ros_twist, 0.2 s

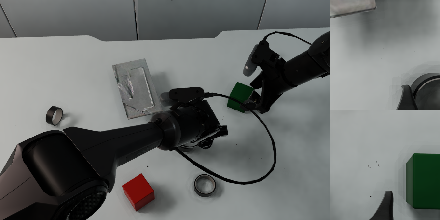R 458 -240 57, 24 43 -87, 85 -53 -2, 73. L 364 -69 24, 34 0 -94, 2 -100 0, 46. Camera 8 7 667, 57 -4 -82, -7 -100 0

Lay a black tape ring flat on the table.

right_twist: {linear: {x: 0.016, y: 0.028, z: -0.060}, angular: {x: 0.00, y: 0.00, z: 0.00}}
right_gripper: {position: 0.074}
left_twist: {linear: {x: -0.002, y: -0.001, z: -0.001}, angular: {x: 0.00, y: 0.00, z: 0.00}}
left_gripper: {position: 0.035}
